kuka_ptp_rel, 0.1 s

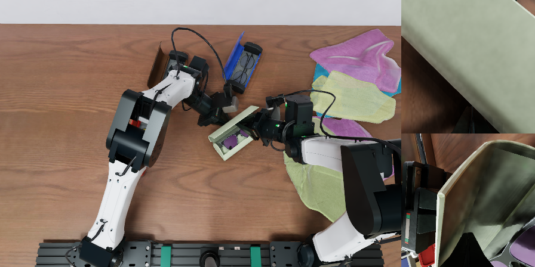R joints 8 106 38 22 -44 55, 362 -90 58, 42 74 -52, -25 -46 -85, 0. L joints -24 147 108 -52 55 72, 375 -60 14, -33 -75 -58, -94 21 26, 0. Camera 60 33 796, 34 -1 -94, 0 -100 1

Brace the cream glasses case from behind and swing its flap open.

R: PTP_REL {A1 -0.07, A2 0.11, A3 0.49, A4 -0.41, A5 -0.05, A6 -0.07}
L: PTP_REL {A1 0.09, A2 0.07, A3 0.13, A4 0.00, A5 0.00, A6 0.14}
